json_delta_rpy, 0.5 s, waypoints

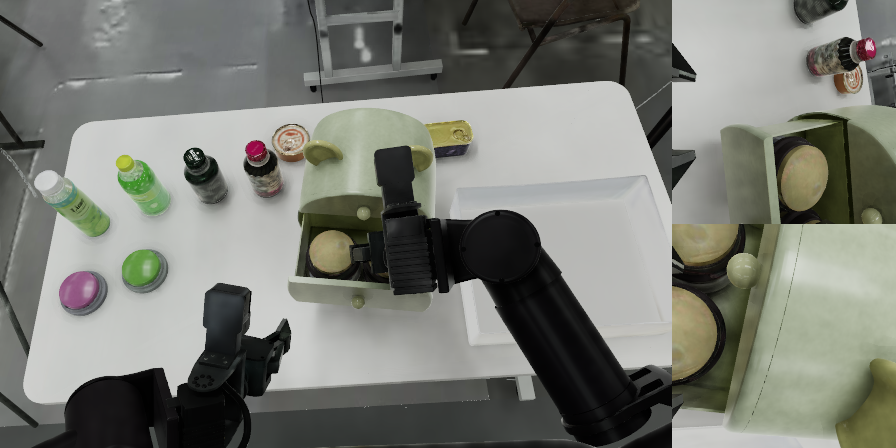R 454 -42 174, 38 4 -92, 10 -100 0, 81. L 340 147 173, 67 -14 -73, -21 -98 0, 49. Camera 150 -1 909, 43 5 -90, 0 -100 -6

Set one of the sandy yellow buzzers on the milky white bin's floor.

{"right": {"position": {"x": -0.3, "y": -0.7, "z": -14.3}, "rotation": {"roll": -0.3, "pitch": 0.2, "yaw": 0.4}, "grip": 0.53}, "left": {"position": {"x": 0.0, "y": 0.0, "z": -0.1}, "rotation": {"roll": 0.1, "pitch": 0.0, "yaw": 0.0}, "grip": 0.48}}
